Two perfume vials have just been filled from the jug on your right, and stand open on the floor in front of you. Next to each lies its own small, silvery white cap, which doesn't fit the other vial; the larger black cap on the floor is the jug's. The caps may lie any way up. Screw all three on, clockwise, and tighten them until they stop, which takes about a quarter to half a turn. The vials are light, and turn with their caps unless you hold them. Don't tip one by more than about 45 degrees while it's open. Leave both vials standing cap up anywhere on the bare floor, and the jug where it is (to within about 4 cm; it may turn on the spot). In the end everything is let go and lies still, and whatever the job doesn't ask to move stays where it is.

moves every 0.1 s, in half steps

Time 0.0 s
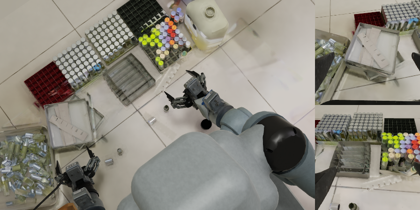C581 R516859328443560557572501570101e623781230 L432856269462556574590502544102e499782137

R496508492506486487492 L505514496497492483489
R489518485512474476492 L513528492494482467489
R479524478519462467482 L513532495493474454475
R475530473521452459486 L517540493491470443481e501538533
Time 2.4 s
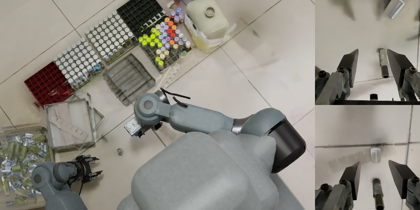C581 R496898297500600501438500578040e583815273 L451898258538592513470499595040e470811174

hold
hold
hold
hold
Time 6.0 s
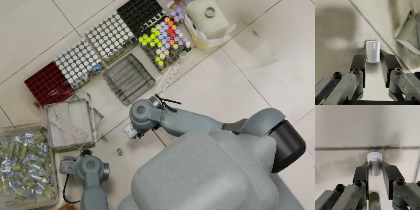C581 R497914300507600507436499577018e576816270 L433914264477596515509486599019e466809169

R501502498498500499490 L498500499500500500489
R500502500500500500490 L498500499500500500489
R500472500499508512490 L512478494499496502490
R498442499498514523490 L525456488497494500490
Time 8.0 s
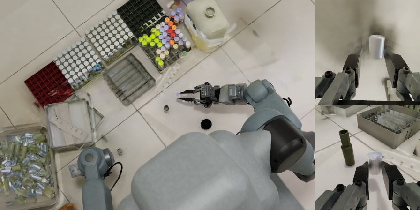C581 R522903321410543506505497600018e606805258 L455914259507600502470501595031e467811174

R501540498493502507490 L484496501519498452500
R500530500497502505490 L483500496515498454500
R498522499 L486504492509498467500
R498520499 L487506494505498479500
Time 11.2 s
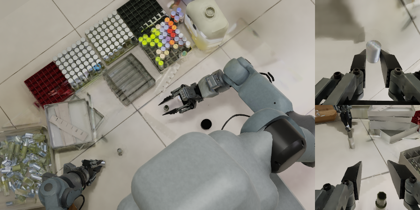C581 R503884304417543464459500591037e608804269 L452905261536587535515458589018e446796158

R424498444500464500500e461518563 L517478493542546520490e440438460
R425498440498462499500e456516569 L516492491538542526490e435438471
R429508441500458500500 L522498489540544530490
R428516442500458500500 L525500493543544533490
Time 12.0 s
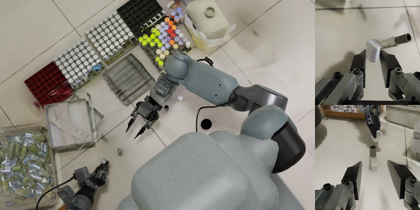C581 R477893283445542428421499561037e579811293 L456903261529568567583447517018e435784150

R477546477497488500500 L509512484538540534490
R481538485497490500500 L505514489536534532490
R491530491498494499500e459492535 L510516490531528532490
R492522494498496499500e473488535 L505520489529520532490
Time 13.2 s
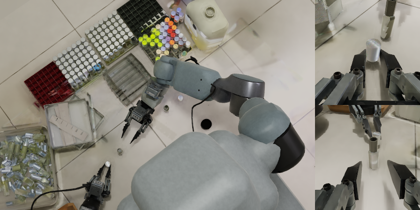C581 R473900280450541424416500554037e567810302 L456910260527547584595501469018e444794156

L502516497
Re505492518 L503514495
Re503490519 L505508493498502499519
R503502502 L505502493498502499519
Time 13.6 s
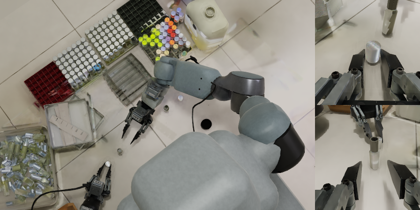C581 R474901280450541424416500555037e567809304 L456912260527547584595501469027e444795157

L505500496500502497515e512504496
L505498496e512504496
L502482494486498500500
L503466492472498502500
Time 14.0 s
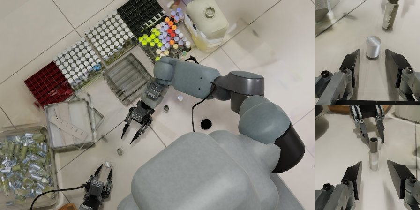C581 R473901280450541424416500555037e567809304 L455912257526555579595499470036e444792154

L510442510470496501500
L515440518466490500500
Re504494512 L516452516461482500500
Re504494512 L516462516460476499500
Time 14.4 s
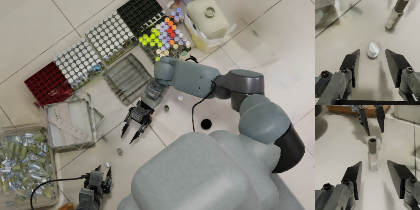C581 R473900280450541424416500555037e567808305 L455906257515578561598493483036e439783148

R506502499 L516470516460476499500
L511472520458474500500
L507472522466476500500
L504474525474480499500
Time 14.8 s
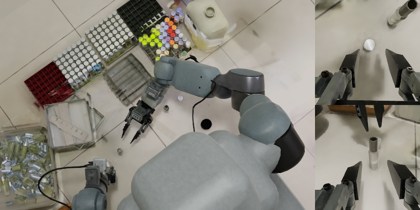C581 R474901280450541424416500555037e567808306 L457903257506592538600493502036e444789150

L500482517474482499500
L497484515474486502500e368484608
L496486512469486503500e391490621
L500484514466484503500
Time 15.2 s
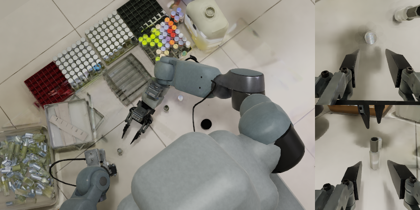C581 R474901280450541424416500555037e567808306 L456901256501599512598497521036e422788171

L498486520474486502500
L502492521483488500500e480510571
L497496515492494501500e489504541
L502498518
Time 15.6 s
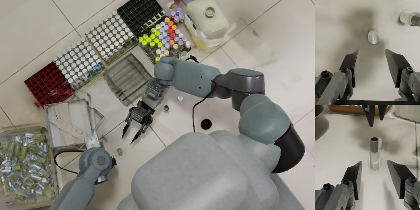C581 R474901280450541424416500555037e567808306 L456900257498600499596502527036e417789184

L505500511
L506498512
L506498512
L506498512
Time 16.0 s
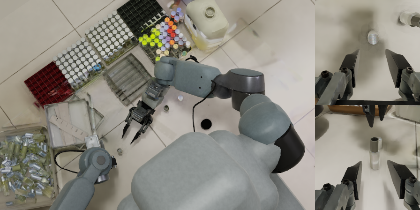C581 R474901280450541424416500555037e567808306 L456900257499600500596501527036e418790184

L504498508
L502500504
hold
hold
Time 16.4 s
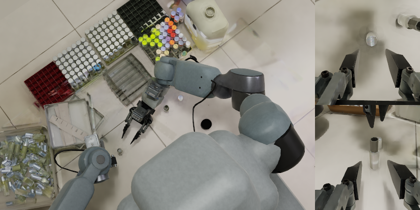C581 R474901280450541424416500555037e567808306 L456899258499600500596501527036e418790184

hold
R488516486 L500518503
R478530472 L500538503
R479534463 L498546496e491498528
R486532468 L496544495e483492532
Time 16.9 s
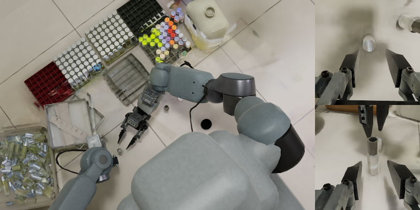C581 R469905274450541424416499555037e560809303 L457906259500600501596500527036e418791187

R485528470 L492536501
R481524467 L494532501
R485518472 L496524499e487492525
R490514479 L496518499e479486529
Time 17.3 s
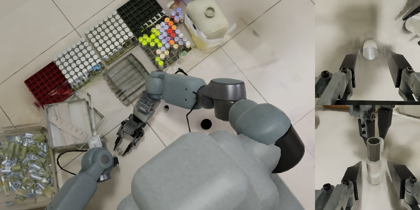C581 R466909269450541424416499555037e555810300 L457912258500600500596500528036e416791191

R497510490 L493508503
R501504496 L497502500
hold
hold
R503502500
R503502500
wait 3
R501502498501500498495 L499500502501500498495
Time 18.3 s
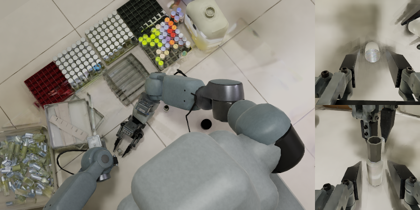C581 R465910268450541424416500555036e553810299 L457913259500600500596500527036e415789194

R501502498500500500495 L499500502501500498495
R500498497499500502490 L496500499500500500490e483486520
R500500497500500500490 L498502499500500500490e482484526
R498500499500500500490 L496500499500500500490
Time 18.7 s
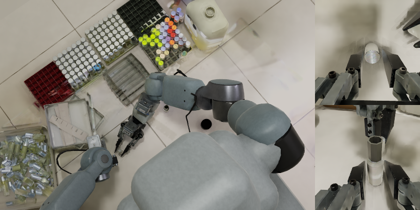C581 R465910268450541424416500555025e553810299 L456913259500600501596500527024e413788196

R500500500500500500490 L500502497498500499490
R501500498500500500490 L501502496498500499490
R498500499500500500490 L501502498500498500490e482482529
R500500500509500494491 L502468501504496498491e469466513
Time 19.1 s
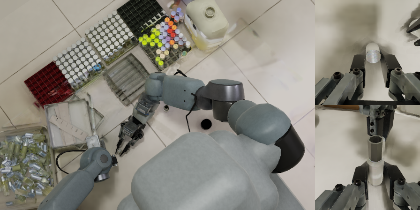C581 R465910268450541424416500555019e553810299 L456913259500600500596500529019e412786198

R500498500518500488495 L502436501505498496495
R504494498522498486495e568490528 L502396504510494492495
R505490493525498486495e557486530 L509370509514490490495
R505488493528496485505 L524408512528478478505
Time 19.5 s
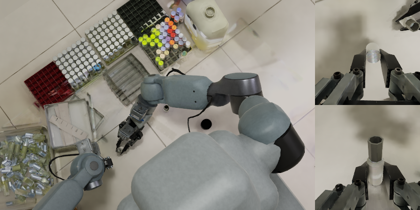C581 R466911269456561434417501556019e567809304 L456893260507599511593490536018e405774188

R500486493529496483500 L547454516541470463500
R497484490528498485500 L542494493534470462500
R496480492526498487500 L538506495530472467500
R499486494521498488500 L523516499519478479500
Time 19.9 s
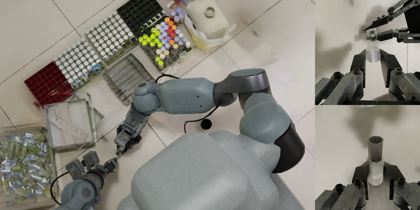C581 R467910269466578448417500555019e571807307 L465890262525589539578458547018e405767174

R496486495515498493500 L511524495509486487500
R496490499507498497500 L506514502505494493500
R496494499 L500506497
R498498503
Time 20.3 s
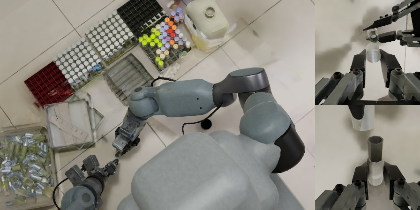C581 R467908269468581451416500554019e571807307 L465892262527587542574453548018e406768172

hold
hold
hold
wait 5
L495500514497502500490
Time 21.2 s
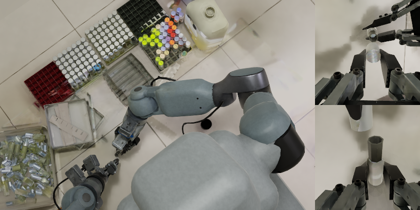C581 R467908269468581451416500554019e571807307 L466892262527586542574453549018e406768173

L489498526494502501490
L491506528
L496516517
L501526508
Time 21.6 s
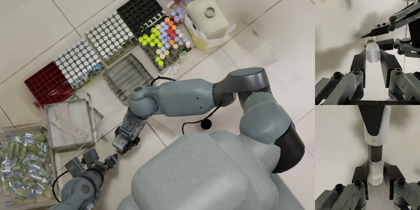C581 R467908269468581451416500554019e571807307 L465894266527588540574455549018e406771176

L506530509
L506528512
L506526512
L504514505
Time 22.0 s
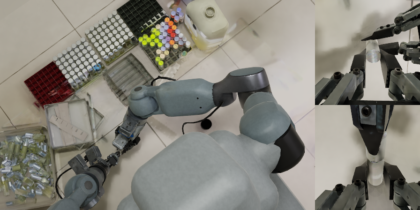C581 R467909269469582451416500554019e571807307 L466898268527588540574455549018e407774179

R498498496 L502506501
R496496495 L498504499504514505490
R496496495 L498504499509528511490
R496496495 L498502499514546522490
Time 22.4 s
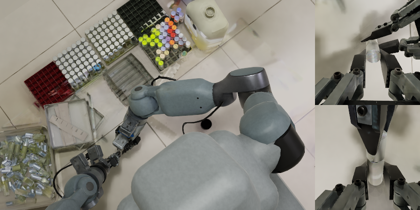C581 R467909270469582452416500555019e571807307 L467899269527587540584458534018e407774180

R496496495 L498502499517560529490
R496496495 L500502500520570534490e495498511
R498496496 L500502500524576536490e495498511
R498496496 L501502498524576536490
